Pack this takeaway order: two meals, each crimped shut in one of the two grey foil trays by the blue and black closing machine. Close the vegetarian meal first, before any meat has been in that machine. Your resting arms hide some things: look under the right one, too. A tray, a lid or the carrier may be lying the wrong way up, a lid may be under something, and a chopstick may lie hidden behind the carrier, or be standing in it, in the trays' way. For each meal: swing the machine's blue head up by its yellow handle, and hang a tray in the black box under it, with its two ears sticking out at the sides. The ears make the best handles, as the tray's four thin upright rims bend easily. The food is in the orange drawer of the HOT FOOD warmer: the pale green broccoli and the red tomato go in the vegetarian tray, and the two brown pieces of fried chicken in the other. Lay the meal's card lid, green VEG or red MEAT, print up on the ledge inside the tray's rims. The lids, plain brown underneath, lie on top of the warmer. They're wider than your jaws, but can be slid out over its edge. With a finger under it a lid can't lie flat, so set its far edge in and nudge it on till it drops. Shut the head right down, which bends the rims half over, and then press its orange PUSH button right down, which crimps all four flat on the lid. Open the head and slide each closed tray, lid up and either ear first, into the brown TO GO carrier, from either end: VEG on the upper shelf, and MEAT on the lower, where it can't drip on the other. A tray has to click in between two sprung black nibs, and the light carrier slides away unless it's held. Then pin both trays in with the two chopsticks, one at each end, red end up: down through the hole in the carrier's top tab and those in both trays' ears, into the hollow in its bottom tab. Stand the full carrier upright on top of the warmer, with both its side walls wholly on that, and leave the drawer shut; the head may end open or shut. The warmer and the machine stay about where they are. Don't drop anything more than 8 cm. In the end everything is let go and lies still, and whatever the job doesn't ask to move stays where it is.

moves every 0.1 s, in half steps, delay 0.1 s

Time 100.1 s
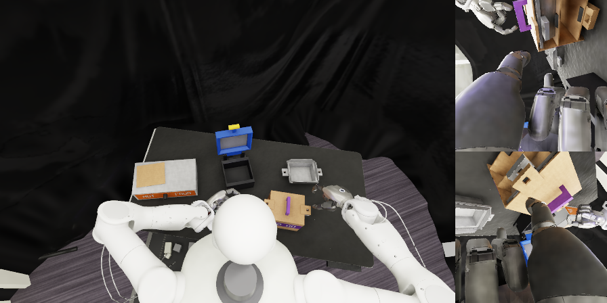C562 R594766337463593506488501401054e631693240 L512774335596526492492555583038e402712297

R444536614497492466500 L435512501457470462500
R442538612497490466500 L434512499457470462500
R439540611497490466500 L434512499459468462500
R440546606497490466500 L434512499459468462500
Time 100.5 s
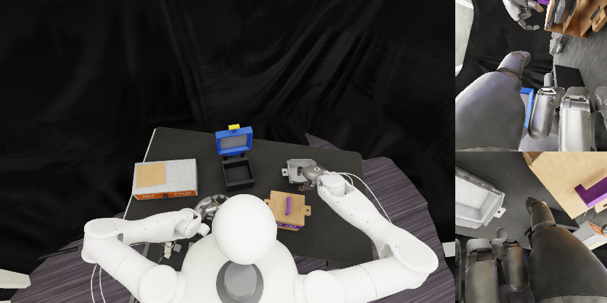C562 R583774361488599502494501400054e627699269 L498776335599497510496580559038e394718284

R444554602497490466500 L434514499457470462500
R459562576498492472500 L434512499457470462500
R472568553499494476500 L433512500459470462500
R490560529499498484500 L434512499460470463500
